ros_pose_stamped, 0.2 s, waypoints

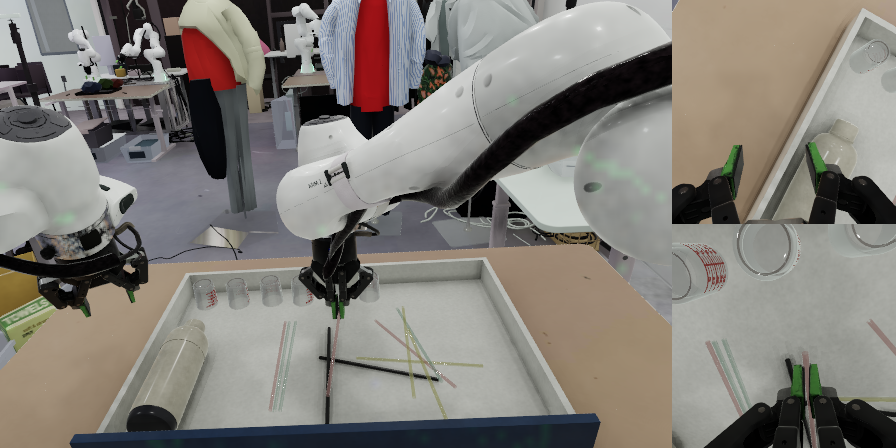R 551 -14 60, 0 0 -100, -9 -100 0, 3. L 469 341 158, 37 20 -91, 49 -87 0, 55. Camera -97 -48 556, 89 4 -45, 1 -100 -7
right_pose: {position: {x: 0.5512, y: -0.0139, z: 0.0600}, orientation: {x: -0.999, y: 0.046, z: 0.001, w: 0.002}}
right_gripper: {position: 0.0033}
left_pose: {position: {x: 0.4687, y: 0.3413, z: 0.1578}, orientation: {x: -0.945, y: -0.245, z: -0.209, w: 0.052}}
left_gripper: {position: 0.0545}

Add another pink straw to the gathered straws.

right_pose: {position: {x: 0.5588, y: 0.0458, z: 0.0563}, orientation: {x: -0.999, y: 0.043, z: 0.002, w: 0.001}}
right_gripper: {position: 0.0005}
left_pose: {position: {x: 0.4688, y: 0.3410, z: 0.1570}, orientation: {x: -0.943, y: -0.245, z: -0.216, w: 0.056}}
